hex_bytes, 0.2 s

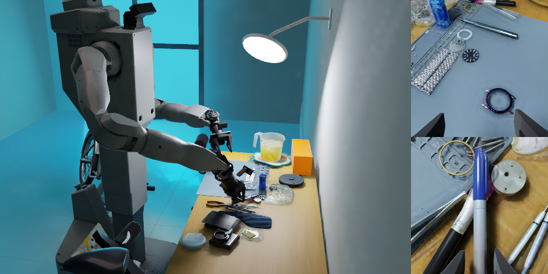R 144 854 1596, 45 85 26, 51 0 -86, 23. L 95 778 1935, 29 50 -81, -95 5 -31, 55. Camera 875, 0 34 94, 100 0 0

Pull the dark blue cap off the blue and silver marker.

7F680080A7FA7F8802FFF80080080080080080063C
